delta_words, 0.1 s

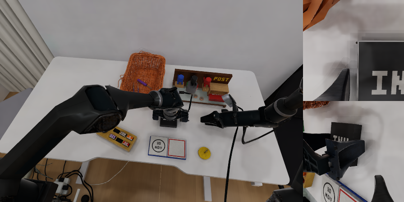R 234 628 318, -76 61 24, 64 76 12, 37. L 80 662 352, 3 97 24, 100 -1 -10, 98. Camera 681, 0 83 56, 100 0 0

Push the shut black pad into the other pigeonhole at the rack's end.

R right 0 tipaway 0 open 1 L left 1 up 1 away 1 tipaway 0 open 1
